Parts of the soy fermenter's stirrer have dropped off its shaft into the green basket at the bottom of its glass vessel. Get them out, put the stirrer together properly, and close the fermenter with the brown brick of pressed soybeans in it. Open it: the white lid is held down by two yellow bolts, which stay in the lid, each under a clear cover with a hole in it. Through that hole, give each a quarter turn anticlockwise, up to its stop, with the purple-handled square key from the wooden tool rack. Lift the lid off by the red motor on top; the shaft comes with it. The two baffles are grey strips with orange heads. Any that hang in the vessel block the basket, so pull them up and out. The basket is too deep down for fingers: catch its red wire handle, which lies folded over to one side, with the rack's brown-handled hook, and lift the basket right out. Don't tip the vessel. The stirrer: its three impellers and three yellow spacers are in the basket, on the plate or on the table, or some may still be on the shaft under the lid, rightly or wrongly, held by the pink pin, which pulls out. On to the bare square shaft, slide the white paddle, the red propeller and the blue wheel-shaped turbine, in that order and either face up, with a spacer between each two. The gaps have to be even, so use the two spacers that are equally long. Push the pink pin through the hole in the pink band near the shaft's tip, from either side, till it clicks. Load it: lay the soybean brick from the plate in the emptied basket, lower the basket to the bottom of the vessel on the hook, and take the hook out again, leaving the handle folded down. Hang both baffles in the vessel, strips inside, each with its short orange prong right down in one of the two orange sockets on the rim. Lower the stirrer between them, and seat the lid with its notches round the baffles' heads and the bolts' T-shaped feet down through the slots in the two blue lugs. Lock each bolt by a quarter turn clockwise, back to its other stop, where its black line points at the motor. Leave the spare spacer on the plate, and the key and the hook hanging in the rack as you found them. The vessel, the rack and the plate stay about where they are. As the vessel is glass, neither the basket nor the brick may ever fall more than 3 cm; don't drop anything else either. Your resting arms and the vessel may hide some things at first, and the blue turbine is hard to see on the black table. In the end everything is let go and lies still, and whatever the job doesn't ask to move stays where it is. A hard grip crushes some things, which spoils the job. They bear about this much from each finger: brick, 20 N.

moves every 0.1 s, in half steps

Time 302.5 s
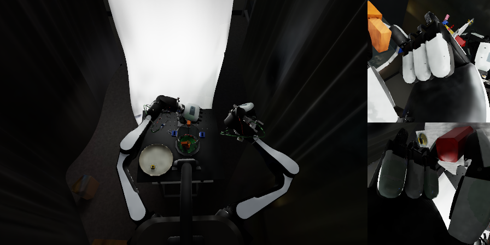C557 R588736399504600496456498410026 L511750414502595468600496494026

L500500500498500501505
L500500500500500500505
L500478500
L500454500
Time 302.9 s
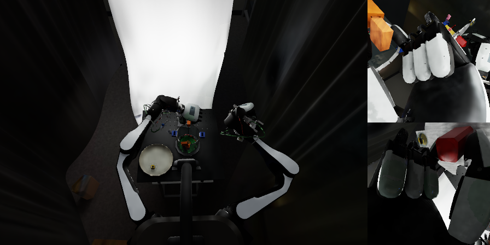C557 R588736399504600496456498410026 L510749414500594467600497494027

L501440502
L503434503
L500460503
L501484502
